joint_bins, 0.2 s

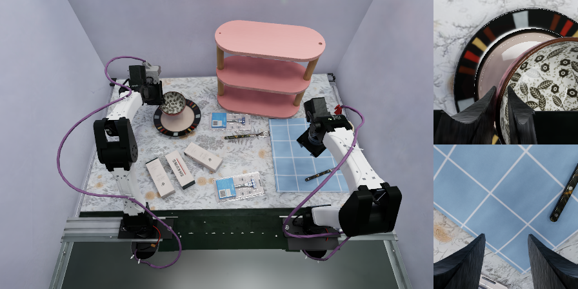R joints 7 74 63 -61 19 54, 257 -304 142, 34 -30 -89, -76 -64 -7, 39. L joints 2 118 96 -25 16 4, 530 280 103, 66 -25 -71, -20 -97 16, 9. Camera -185 18 943, 50 2 -87, 0 -100 -2

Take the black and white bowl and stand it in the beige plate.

93 126 113 135 128 123 109 129 128 127 130 129 128 0
